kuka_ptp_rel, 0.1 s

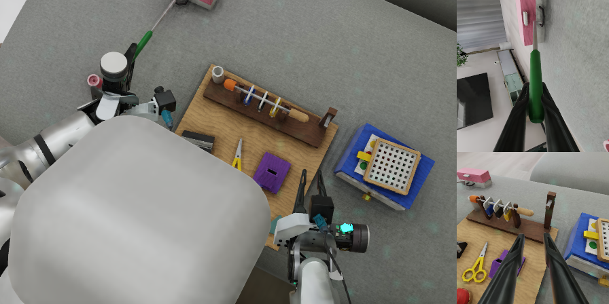R joints 2 -33 23 -30 23 -10 24, 262 -116 152, 86 39 -34, 42 -91 0, 19. L joints -13 34 -28 4 46 -2 39, 314 243 80, 89 28 -37, -37 -6 -93, 11. Camera 114 -53 1007, 14 8 -99, 49 -87 0

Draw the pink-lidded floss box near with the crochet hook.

R: GRIP(20.2)
L: PTP_REL {A1 -2.03, A2 -1.12, A3 -0.10, A4 2.15, A5 -0.26, A6 -0.35, A7 -0.31}
L: GRIP(0.0)
